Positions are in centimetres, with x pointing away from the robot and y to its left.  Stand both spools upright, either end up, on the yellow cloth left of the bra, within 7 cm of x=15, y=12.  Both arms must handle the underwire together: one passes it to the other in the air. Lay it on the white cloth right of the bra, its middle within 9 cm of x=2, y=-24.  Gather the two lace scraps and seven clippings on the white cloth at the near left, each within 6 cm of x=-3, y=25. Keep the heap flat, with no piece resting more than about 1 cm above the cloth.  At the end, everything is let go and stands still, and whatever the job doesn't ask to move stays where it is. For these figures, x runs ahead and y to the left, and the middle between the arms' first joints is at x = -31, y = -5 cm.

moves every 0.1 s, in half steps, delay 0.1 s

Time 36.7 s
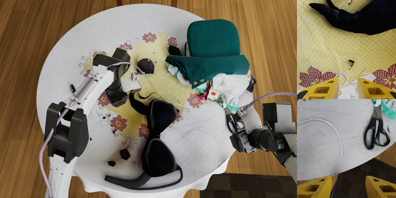C563 R580692311483591538592501539038 L475721357500600501545500411019

L498544488
L498540488
L498536488
L498528490
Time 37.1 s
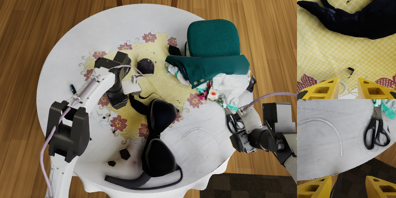C563 R580692311483591538592501539038 L475725357500600500545500411019

L498524488
L498522488
L498520490
L500518490
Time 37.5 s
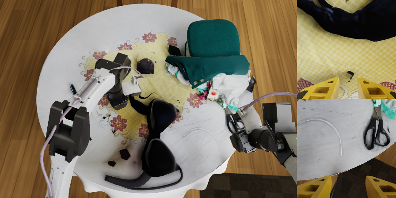C563 R580692311483591538592501539038 L474726357500600500545500411019

L500518490
L500518490498498502495
L498518490496498501495
L498516490496498501495
L497512491498498502495
